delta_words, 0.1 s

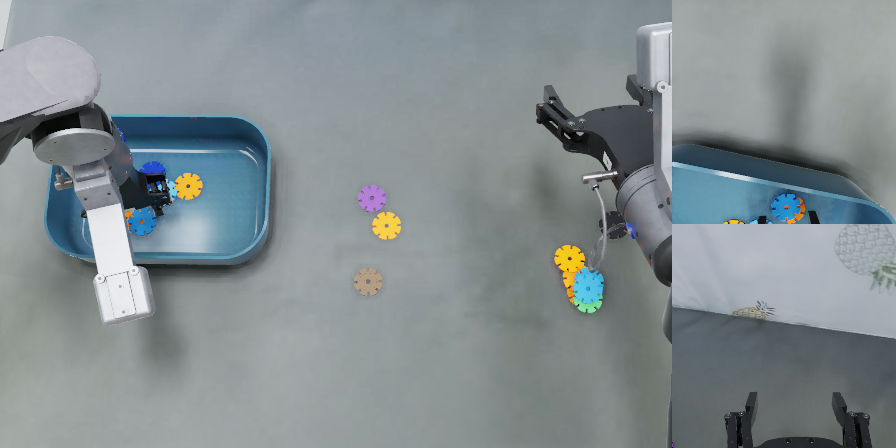R 217 689 314, -11 56 82, 99 1 12, 70. L -242 825 244, -5 100 -2, -96 -6 -26, 40. Camera 864, -3 96 27, 100 3 0

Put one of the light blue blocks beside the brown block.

L left 1 down 11 tipaway 1 ccw 5 open 1
